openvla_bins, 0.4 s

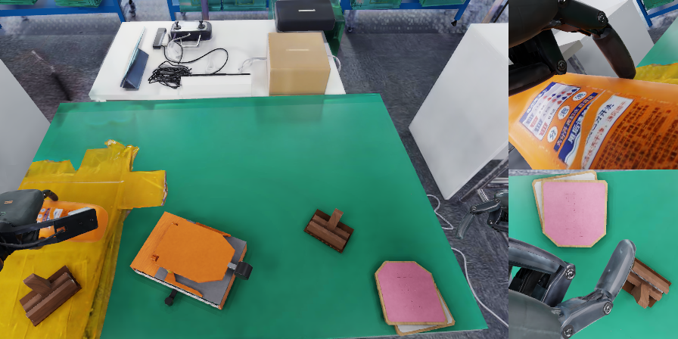R 314 108 394, -53 80 28, -33 -50 80, 63, tips 91 120 71, 58 149 148, 33 95 74, 11 104 76, -11 113 68. L -456 109 655, -15 36 92, -6 93 -37, 81, tips 60 -110 111, -1 -166 154, -10 -96 73, -31 -98 75, -50 -97 68. Camera 734, 1 -59 -81

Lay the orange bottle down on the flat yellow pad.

128 128 128 128 128 128 150 128 128 128 128 128 128 128 128 128 128 128 128 128 128 128 105 123 137 129 98 63 131 128 128 128 128 128 128 128 128 128 128 128 128 128 128 128
